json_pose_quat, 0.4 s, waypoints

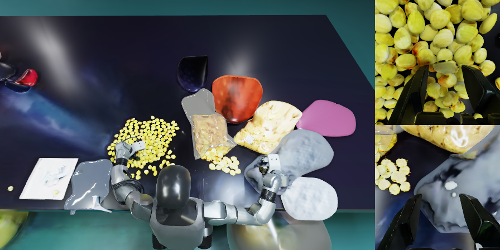R 238 -417 154, 58 2 -81, 3 -100 -1, 49. L 328 276 32, 13 -26 -96, -90 -44 0, 43. Camera -124 -47 1127, 53 3 -85, 5 -100 -1
{"right": {"position": [0.238, -0.417, 0.154], "rotation": [0.010, -0.952, -0.010, -0.307], "gripper": 0.049}, "left": {"position": [0.328, 0.276, 0.032], "rotation": [0.077, 0.838, -0.525, 0.126], "gripper": 0.043}}

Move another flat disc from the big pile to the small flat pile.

{"right": {"position": [0.239, -0.417, 0.154], "rotation": [0.010, -0.952, -0.013, -0.305], "gripper": 0.050}, "left": {"position": [0.328, 0.274, 0.026], "rotation": [0.080, 0.839, -0.523, 0.126], "gripper": 0.022}}
